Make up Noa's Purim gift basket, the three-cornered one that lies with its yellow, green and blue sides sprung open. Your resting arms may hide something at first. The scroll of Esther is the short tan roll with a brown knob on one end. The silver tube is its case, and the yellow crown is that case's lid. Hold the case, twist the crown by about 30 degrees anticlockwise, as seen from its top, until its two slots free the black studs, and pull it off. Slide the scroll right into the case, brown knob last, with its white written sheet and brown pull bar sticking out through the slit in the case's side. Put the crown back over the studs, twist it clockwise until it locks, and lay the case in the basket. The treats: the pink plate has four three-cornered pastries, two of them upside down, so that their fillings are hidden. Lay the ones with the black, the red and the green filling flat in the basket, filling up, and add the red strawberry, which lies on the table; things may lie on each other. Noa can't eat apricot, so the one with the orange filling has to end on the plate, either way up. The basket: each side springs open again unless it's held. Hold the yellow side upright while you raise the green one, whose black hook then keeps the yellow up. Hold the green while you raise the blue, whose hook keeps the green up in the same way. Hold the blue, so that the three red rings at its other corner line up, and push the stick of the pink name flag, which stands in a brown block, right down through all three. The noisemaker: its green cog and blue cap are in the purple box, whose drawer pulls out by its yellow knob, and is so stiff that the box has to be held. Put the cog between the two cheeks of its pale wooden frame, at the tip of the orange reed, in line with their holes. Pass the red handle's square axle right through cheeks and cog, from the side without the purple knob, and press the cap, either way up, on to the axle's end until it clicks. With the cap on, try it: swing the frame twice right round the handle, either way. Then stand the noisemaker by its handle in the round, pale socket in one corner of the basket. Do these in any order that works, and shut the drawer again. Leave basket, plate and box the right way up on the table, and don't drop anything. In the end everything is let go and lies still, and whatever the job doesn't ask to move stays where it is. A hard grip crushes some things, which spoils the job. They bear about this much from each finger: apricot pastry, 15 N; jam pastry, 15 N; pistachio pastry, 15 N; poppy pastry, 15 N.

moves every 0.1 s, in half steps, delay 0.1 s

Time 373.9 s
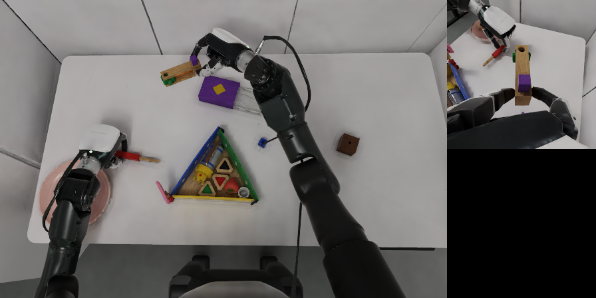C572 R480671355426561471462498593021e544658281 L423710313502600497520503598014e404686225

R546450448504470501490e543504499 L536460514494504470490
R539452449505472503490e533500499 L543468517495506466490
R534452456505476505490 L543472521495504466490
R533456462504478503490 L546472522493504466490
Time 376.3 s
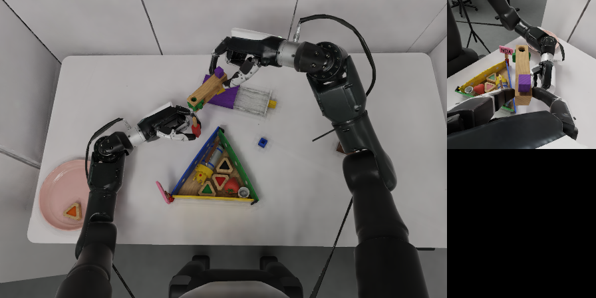C572 R495653336441561448430494571021e568652283 L478693322587507452548498588014e424684252

L516474512498500489490
L512476509500500492490
Re514492501 L506480509
Re512492501 L500486508
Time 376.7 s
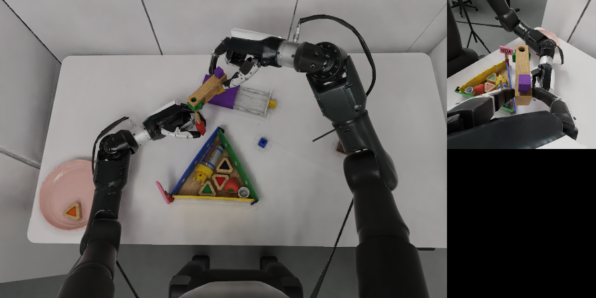C572 R495653336440561447430493571021e568651283 L481690323587501451549497587014e426684254

R504502501 L496490507
L496490507
L496488507
L498490508
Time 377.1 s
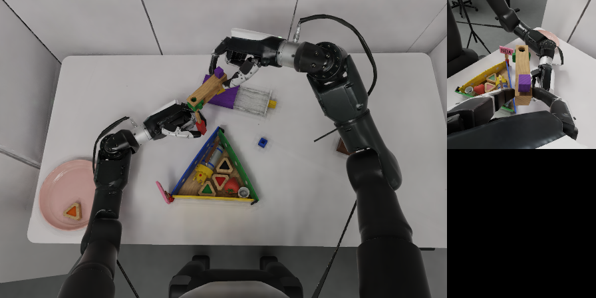C572 R495653336441561448430494571021e569651284 L481690323587500451549497587014e426683254

L499494504
L498496502
Le491496502
hold
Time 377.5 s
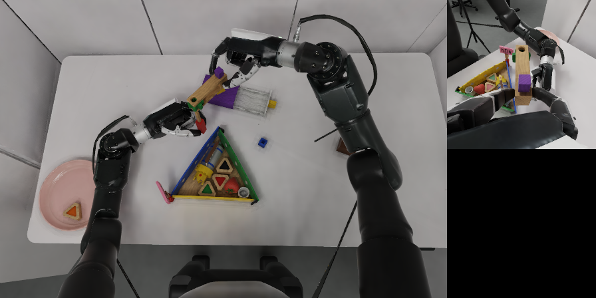C572 R495653336441561448430494571021e569651284 L481689323587500451549496587014e426683254

L500506498
hold
hold
hold
hold
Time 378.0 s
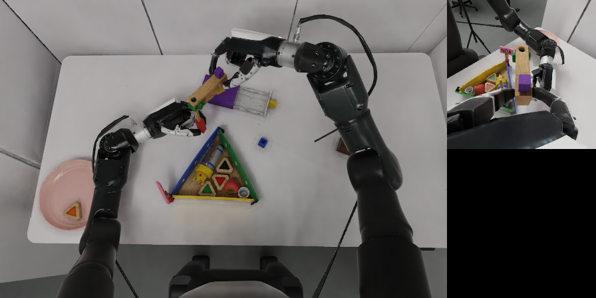C572 R495653336441561448430494571021e569650284 L481689323587500451549496587014e426683254

hold
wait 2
L500496498502510500490
L499492496502520502490
L500488500501522504490
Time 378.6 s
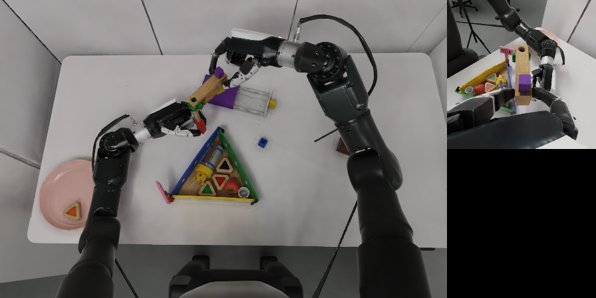C572 R495653336441561448430494571021e569650284 L481689323585500448552496585014e426682256

L501482506502518502490
L503486507502510500490
L501492504e492488511
Le491494502
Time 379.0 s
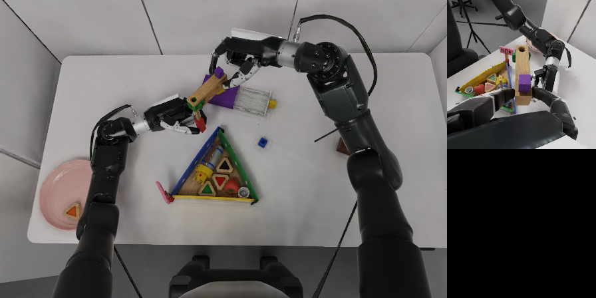C572 R495653336441561448430494571021e569650284 L481687323580501440560496580014e426677262

L500506498
hold
hold
hold
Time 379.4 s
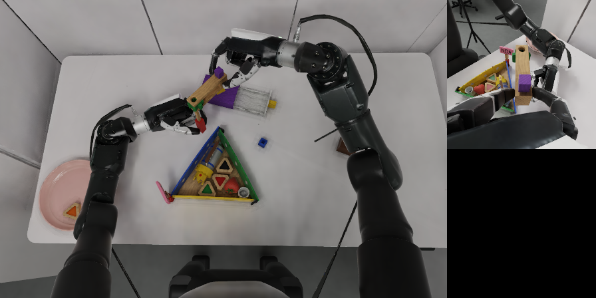C572 R495653336441561448430494571021e569650284 L481687323579502439561496579014e425676263

L502498500500500502490
L504496501
L504498501
hold
hold
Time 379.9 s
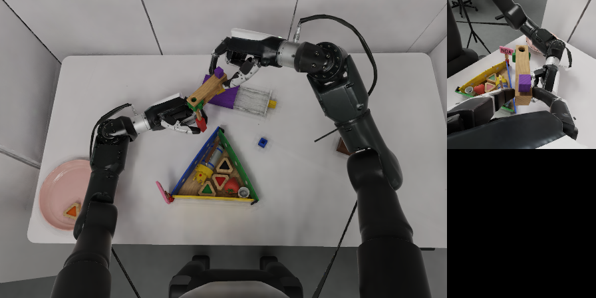C572 R495653336441561448430494571021e569650284 L482686323579502439561496579014e425676263

hold
L500492498
L498482498502500500490
L496476499502500500490
L496478501498498500490
L498486500
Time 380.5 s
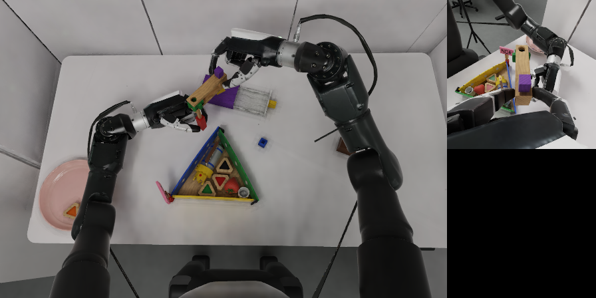C572 R495653336441561447430494571021e570650284 L482683323579503439561497579014e424676262

L498494498e486496497
Le488496499
L498506498
hold
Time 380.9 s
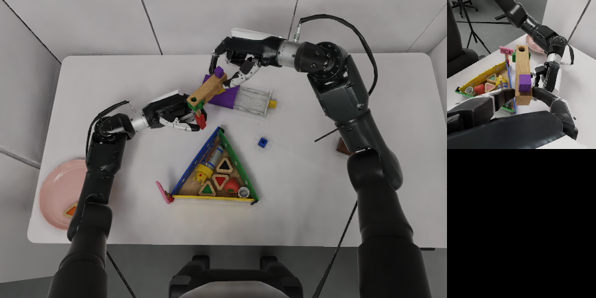C572 R495653336441561448430494571021e570650284 L482682323580502440560498580014e422676262

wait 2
L500494500
L500488498
L500484498
L500482498
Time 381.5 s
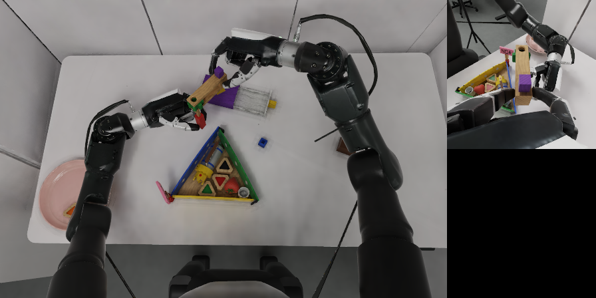C572 R495653336441561447430494571021e570650284 L482681323580503440560497580014e421675262

L498484500
L500484500e480490500
L500490500e482490500
hold
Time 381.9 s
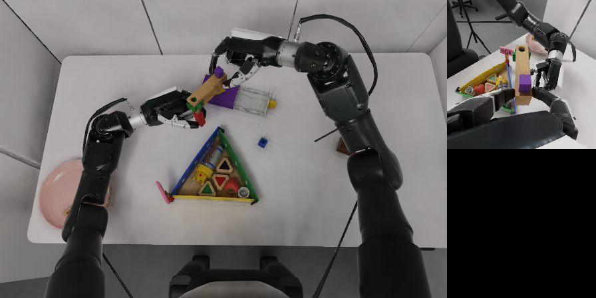C572 R495653336441561447430494571021e570650284 L481678323580501440560496580014e420675262

hold
hold
hold
L500484500502500498490
L500470498
